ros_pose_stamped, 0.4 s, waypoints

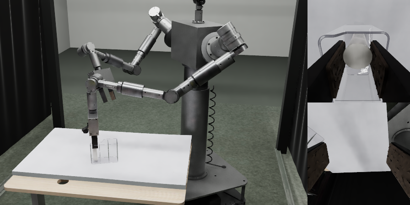R 512 -75 215, -19 42 -89, -78 -61 -12, 67. L 664 182 92, 0 0 -100, -24 -97 0, 25. Base. Camera 1019 1714 866, -37 -86 -34, -92 39 0
right_pose: {position: {x: 0.5120, y: -0.0747, z: 0.2152}, orientation: {x: -0.879, y: 0.412, z: 0.182, w: 0.153}}
right_gripper: {position: 0.0667}
left_pose: {position: {x: 0.6642, y: 0.1825, z: 0.0920}, orientation: {x: 0.993, y: -0.121, z: -0.002, w: 0.001}}
left_gripper: {position: 0.0251}
base: {forward: 0.0000, left: 0.0000, turn_left: 0.000}

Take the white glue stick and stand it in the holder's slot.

right_pose: {position: {x: 0.5120, y: -0.0747, z: 0.2152}, orientation: {x: -0.880, y: 0.412, z: 0.181, w: 0.154}}
right_gripper: {position: 0.0668}
left_pose: {position: {x: 0.6645, y: 0.1822, z: 0.0881}, orientation: {x: 0.993, y: -0.121, z: -0.002, w: 0.001}}
left_gripper: {position: 0.0190}
